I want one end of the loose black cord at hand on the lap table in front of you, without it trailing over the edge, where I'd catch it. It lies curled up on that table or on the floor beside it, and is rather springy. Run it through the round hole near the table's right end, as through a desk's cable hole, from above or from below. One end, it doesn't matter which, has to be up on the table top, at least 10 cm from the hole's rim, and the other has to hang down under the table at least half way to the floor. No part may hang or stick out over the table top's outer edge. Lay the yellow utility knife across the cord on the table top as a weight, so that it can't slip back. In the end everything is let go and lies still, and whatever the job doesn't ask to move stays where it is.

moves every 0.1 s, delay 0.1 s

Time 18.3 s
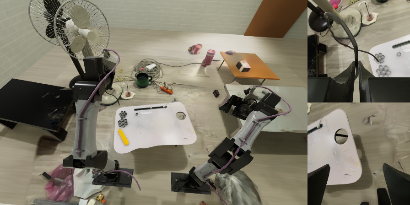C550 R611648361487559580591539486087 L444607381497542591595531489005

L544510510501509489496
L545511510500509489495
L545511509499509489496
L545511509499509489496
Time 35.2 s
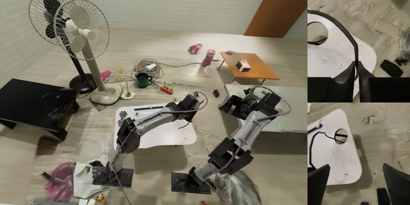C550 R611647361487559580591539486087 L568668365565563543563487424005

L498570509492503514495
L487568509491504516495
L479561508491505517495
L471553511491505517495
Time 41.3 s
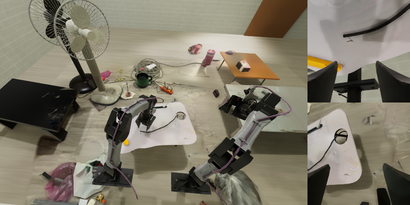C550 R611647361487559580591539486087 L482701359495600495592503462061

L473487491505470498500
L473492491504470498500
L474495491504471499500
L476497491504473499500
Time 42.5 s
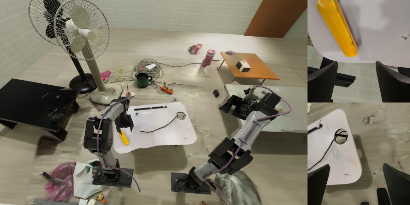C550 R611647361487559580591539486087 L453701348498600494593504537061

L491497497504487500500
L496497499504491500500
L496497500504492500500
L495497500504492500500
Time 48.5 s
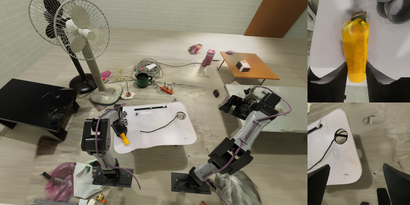C550 R611647361487559580591539486087 L448715344499600497583503556028

L527470515501503500490
L537472526505504500490
L542480526505503500490
L542487521503502500490
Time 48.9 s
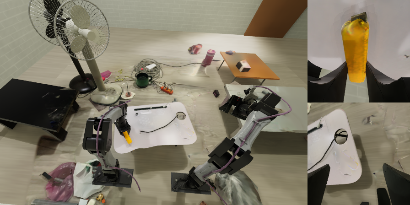C550 R611647361487559580591539486087 L457708348499600496586503551028

L542489520
L543488521502501500490
L543488521503501499490
L544491521503501499490
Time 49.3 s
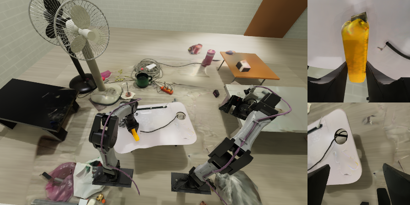C550 R611647361487559580591539486087 L471707352498600495588504548028

L544492519503501499490
L544494519502502499490
L544494518502502499490
L541495518502502499490
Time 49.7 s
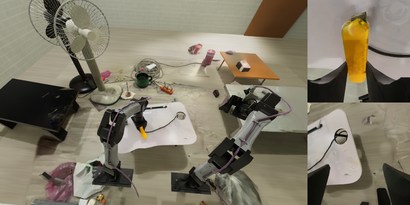C550 R611647361487559580591539486087 L484708357498600496589503545028

L537494515503502499490
L532494513
L526493511
L522493510502501500490
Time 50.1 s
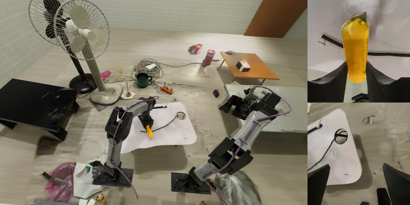C550 R611647361487559580591539486087 L494709360499600496590503543028

L519493509
L517493508
L515493507
L515493507
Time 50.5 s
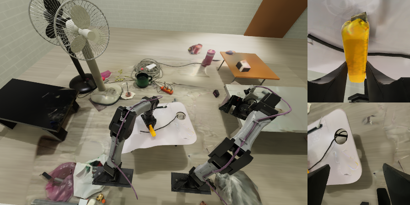C550 R611647361487559580591539486087 L498709361499600496590503543028

L515493507502502499490
L515493507502502499490
L513493506
L511492504
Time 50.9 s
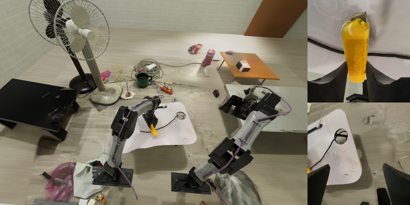C550 R611647361487559580591539486087 L500710363499600496591503542028

L509492503
L508492503
L507492503
L508491503
L506493503
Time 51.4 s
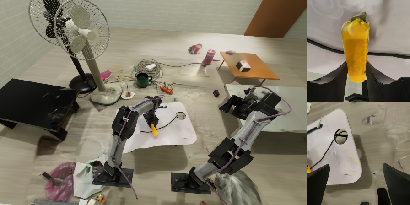C550 R611647361487559580591539486087 L501709363499600496591502542028

L504496502
hold
hold
hold
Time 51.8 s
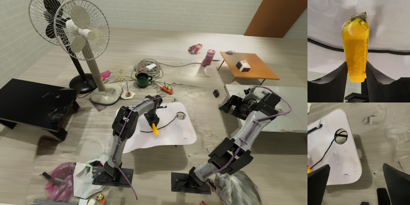C550 R611647361487559580591539486087 L503708363500600497591501542028

L500505499
L500509499
L500512497
L499515496
L497516494
L496517493498500502490
L496517493
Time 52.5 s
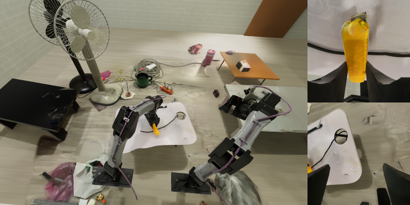C550 R611647361487559580591539486087 L503710364500600499591500542028

L496517493
L495515493498500502490
L495512494498500502490
L495510494
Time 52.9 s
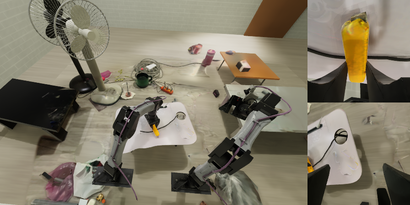C550 R611647361487559580591539486087 L504712364500600498591500541028

L495509495
L495509495
L495509495
L496507496
L497504498
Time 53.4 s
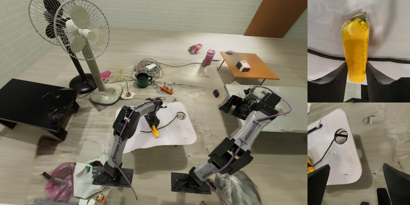C550 R611647361487559580591539486087 L503714362499600497591502541028

L498502499
L498502499
L498502499
L498502499
L498501499
L498501499
L498501499
L498501499
L498501499
L498501499
L498501499499500501527
L498501499499500501527
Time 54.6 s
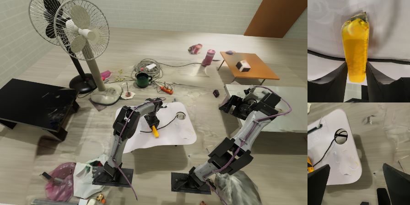C550 R611647361487559580591539486087 L503714362499600497591502541034

L499501500500500501520
hold
hold
L501498501
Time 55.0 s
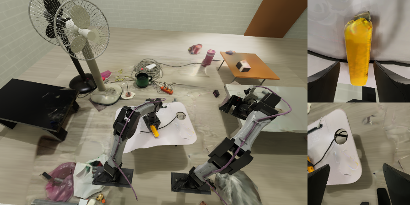C550 R611647361487559580591539486087 L502714362498600497591503541054

L501498501
L500489501
L500479501
L493467503503504499500
L487457508508507497500
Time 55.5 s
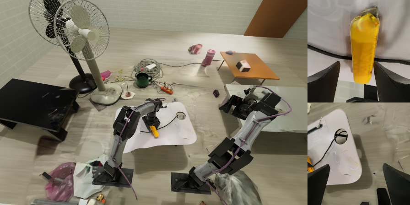C550 R611647361487559580591539486087 L501713360496600493591507541054

L477454508512513497500
L467453508514516497500
L466463504512515498500
L463471501510516500500
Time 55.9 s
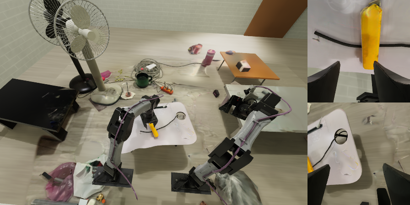C550 R611647361487559580591539486087 L493702361498600503595501531054

L462474500510518500500
L463473501511518500500
L465472502512518500500
L469474501511517500500
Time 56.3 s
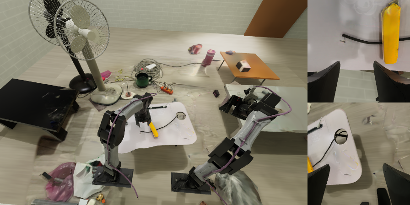C550 R611647361487559580591539486087 L482697362499599511599499516054

L472478500509515500500
L476480501508513500500
L483484501507510500500
L487485501506509499500
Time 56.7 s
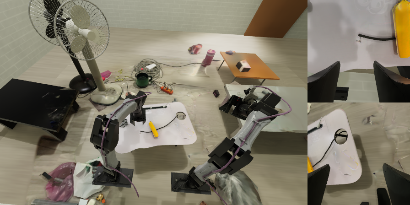C550 R611647361487559580591539486087 L475693362500599516600499505054

L488486501506507499500
L488486501506506499500
L489485501506506498500
L490485501506506498500
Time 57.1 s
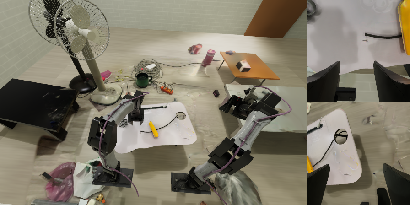C550 R611647361487559580591539486087 L472691363500598518600500499054

L491486501506505498500
L493487501506505498500
L495488501505504498500
L497489501504503497500
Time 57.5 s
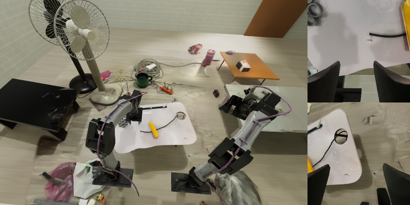C550 R611647361487559580591539486087 L470690363500598520600500496054

L499490501504502497500
L499490501504501497500
L500490500504501497500
L500490500504501497500
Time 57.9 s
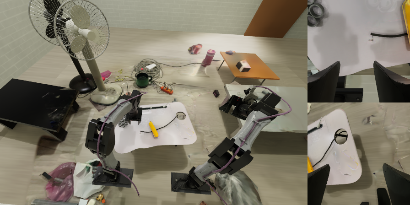C550 R611647361487559580591539486087 L469690363500598521600501495054

L500492501503501498500
L500496501
hold
hold
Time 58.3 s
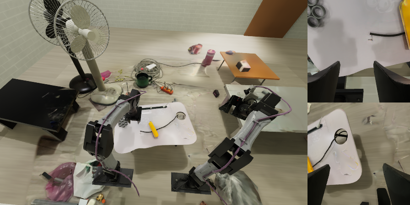C550 R611647361487559580591539486087 L469688363502597523600499494054

hold
hold
hold
hold
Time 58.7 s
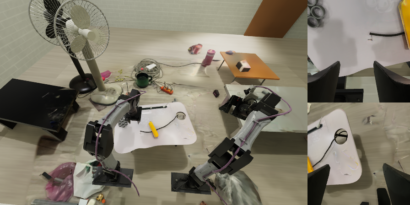C550 R611647361487559580591539486087 L469688363503597523600499494054

hold
hold
hold
hold
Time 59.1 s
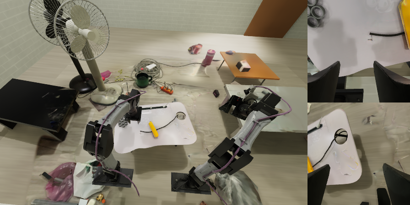C550 R611647361487559580591539486087 L469688363503597523600499494054

hold
hold
hold
hold
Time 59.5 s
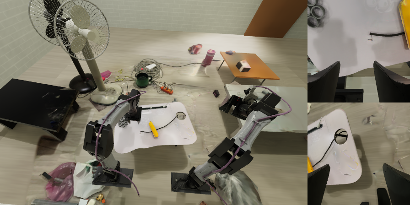C550 R611647361487559580591539486087 L469688363503597523600499494054

done
